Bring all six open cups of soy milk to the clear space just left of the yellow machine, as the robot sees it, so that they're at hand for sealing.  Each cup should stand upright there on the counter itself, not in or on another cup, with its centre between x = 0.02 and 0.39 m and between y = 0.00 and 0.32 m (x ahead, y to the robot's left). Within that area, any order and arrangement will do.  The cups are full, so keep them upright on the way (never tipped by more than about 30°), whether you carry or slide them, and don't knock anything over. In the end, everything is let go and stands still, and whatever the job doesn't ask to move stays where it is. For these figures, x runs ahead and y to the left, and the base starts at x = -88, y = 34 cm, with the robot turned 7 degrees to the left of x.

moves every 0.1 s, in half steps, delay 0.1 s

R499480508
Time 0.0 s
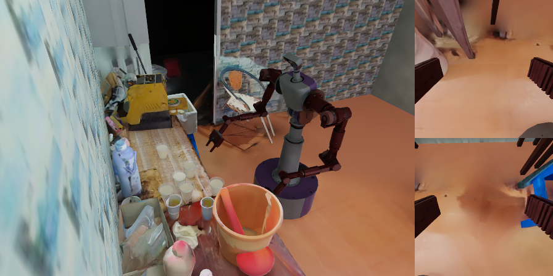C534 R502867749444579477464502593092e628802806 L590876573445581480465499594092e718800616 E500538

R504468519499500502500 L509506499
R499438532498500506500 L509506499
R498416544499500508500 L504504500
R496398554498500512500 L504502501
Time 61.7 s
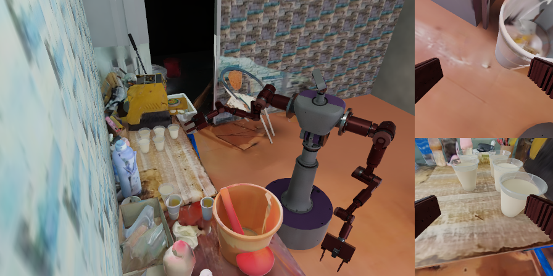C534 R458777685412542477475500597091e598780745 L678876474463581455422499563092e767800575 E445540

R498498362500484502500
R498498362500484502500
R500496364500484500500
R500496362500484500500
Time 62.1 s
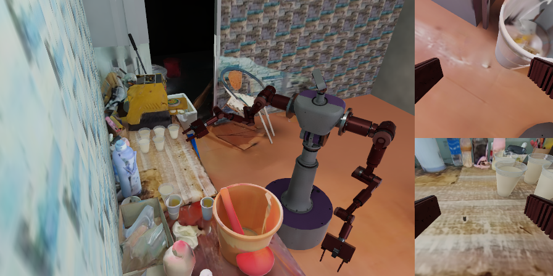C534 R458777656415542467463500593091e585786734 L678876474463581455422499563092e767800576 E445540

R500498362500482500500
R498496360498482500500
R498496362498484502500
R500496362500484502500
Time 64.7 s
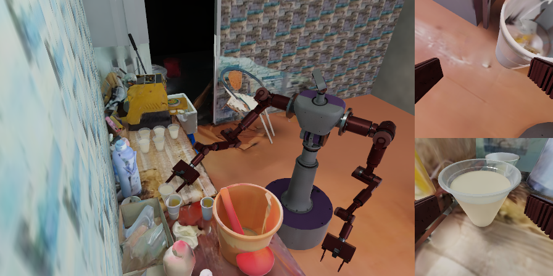C534 R443791542434541438431500573091e549784659 L678876474463581455422499563092e767800576 E445540

R465532465
R475520475500500500495
R485512485500500500495e503492474
R494506492500500500493e509498482
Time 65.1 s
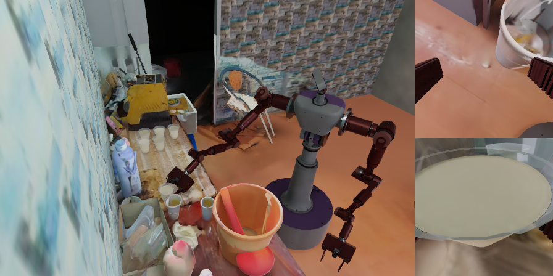C534 R438796536434541437431500572088e547780653 L678876474463581455422499563092e767800576 E445540

R500504498498500500493
R500500500500500500493
R498498500500500500493
R500500500500500500493
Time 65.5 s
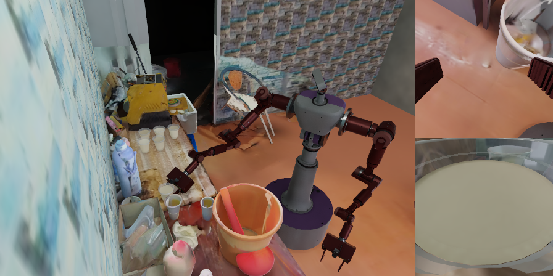C534 R438796536434541437431500573078e548780652 L678876474463581455422499563092e767800576 E445540

R500502500500500500493
R500500500500500500493
R500500500500500500493e512502490
R500494500500500500495e512502488
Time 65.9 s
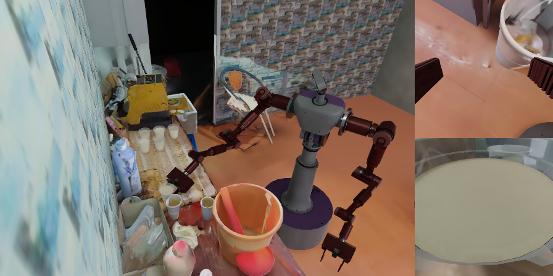C534 R437796536434541437431500572073e548780651 L678876474463581455422499563092e767800576 E445540

R502488500500500500495
R500480500500500500507
R500474500
R500482500
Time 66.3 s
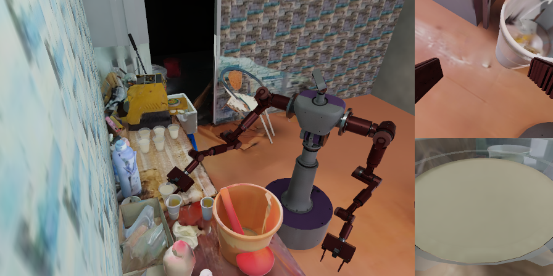C534 R438794536434542438431499572073e549780650 L678876474463581455422499563092e767800576 E445540

R498496500
hold
hold
hold
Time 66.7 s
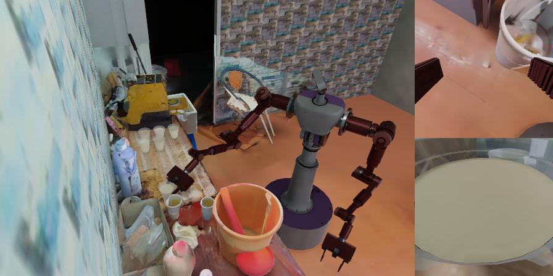C534 R438793536434542437431499572073e549780651 L678876474463581455422499563092e767800576 E445540

hold
R501500518
R499500536
R497500566500504500500
R498504590500508500500
R496502612500514500500
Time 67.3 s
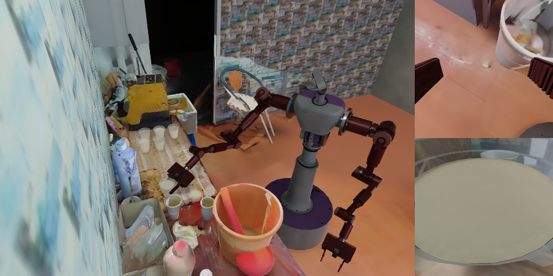C534 R438791548433541439433500574073e551784658 L679876474463581455422499562092e767800576 E445540

R495504624500520500500
R495504628500524500500
R495504630502526500500
R497504630502528500500
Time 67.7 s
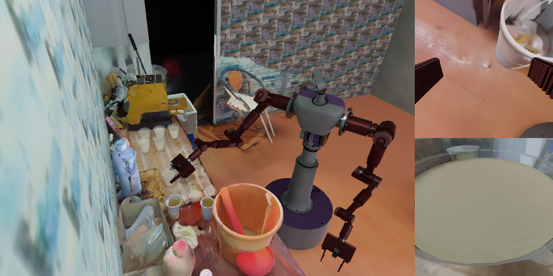C534 R437792575423542451446500584073e558791671 L679876474463581455422499562092e767800576 E445540

R497502628500528500500
R497502628500530500500
R497502628500532500500e547520518
R499506626502532500500
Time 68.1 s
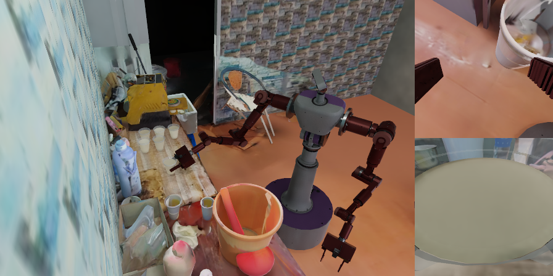C534 R435792603414541470467500594073e566796678 L678876474463581455422499562092e767800576 E445540

R499504626500532498500
R497502628500530498500
R497502626502530500500
R497502628502528500500
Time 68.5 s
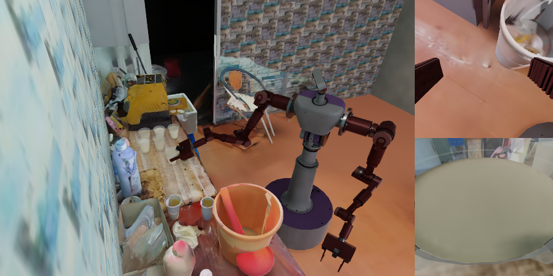C534 R434792630410542491490500599073e573798682 L678876474463581455422499562092e767800576 E445540

R499504624500526500500
R497502628500524500500
R499504624500520500500
R499504618500516500500
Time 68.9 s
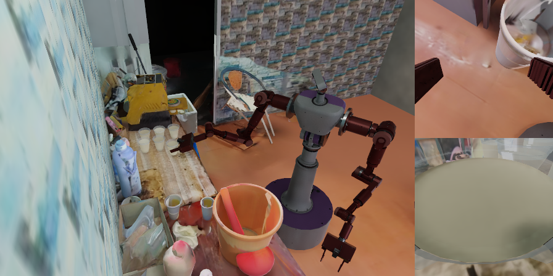C534 R434793656410542506507501600073e577799688 L679876474463581455422499562092e767800576 E445540

R498504610500510500500
R497510582
R498518556
R501520528
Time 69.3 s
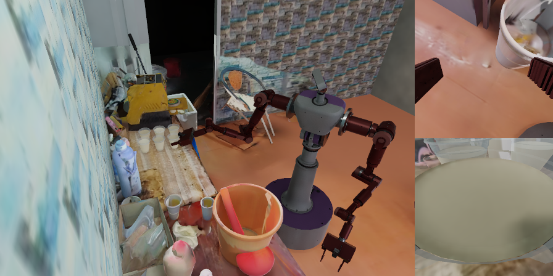C534 R434795674410542510512502599073e580799697 L678876474463581455422499563092e767800576 E445540

R500518508
R500510502
hold
hold
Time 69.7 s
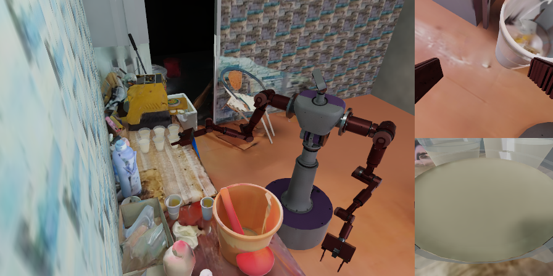C534 R433796675410541510512501599073e581799699 L678876474463581455422499563092e767800576 E445540

hold
R500502500500500500520
R500502500500500500520
R500502500500500500506
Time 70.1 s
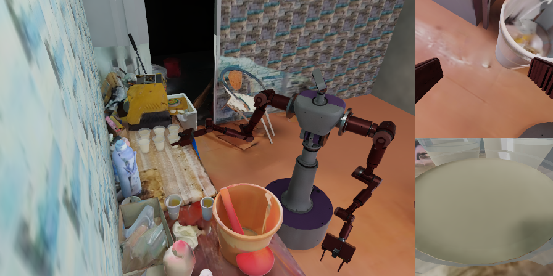C534 R433796675409541510512501599092e581799699 L678876474463581455422499563092e767800576 E445540

hold
R518490499
R534478497
R560460494
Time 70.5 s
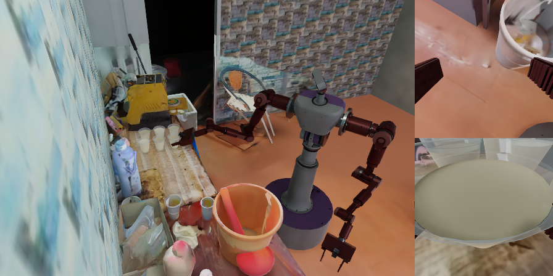C534 R437794675409541510512501599092e584799699 L678876474463581455422499563092e767800576 E445540

R580446491
R590442490
R590444490
R568458491
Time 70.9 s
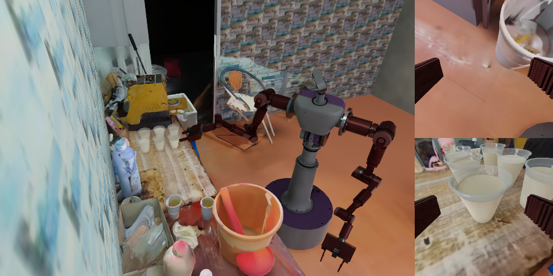C534 R452783674409541511512502599092e590800700 L678876474463581455422499563092e767800576 E445540

R548470494
R522486497
R506498500
hold
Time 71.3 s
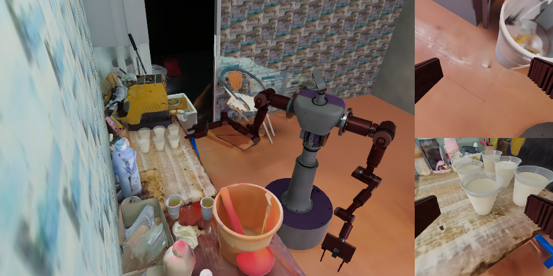C534 R460777673409541510512502599092e594800700 L678876474463581455422499563092e767800576 E445540

hold
hold
hold
hold
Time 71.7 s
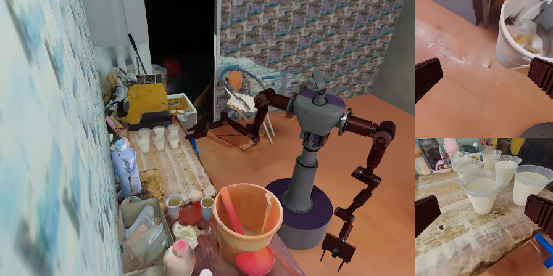C534 R461777673409541510512502599092e594800700 L678876474463581455422499563092e767800576 E445540

hold
hold
hold
hold
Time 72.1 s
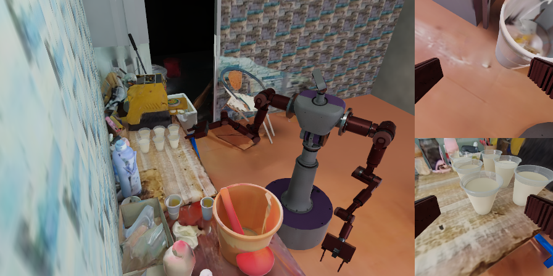C534 R461777673409541510512502599092e594800700 L678876474463581455422499563092e767800576 E445540

hold
hold
hold
hold
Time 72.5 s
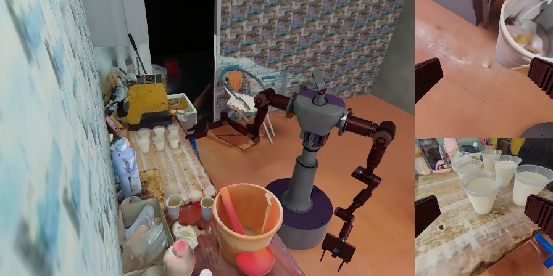C534 R461777673409541510512502599092e594800700 L678876474463581455422499563092e767800576 E445540

done
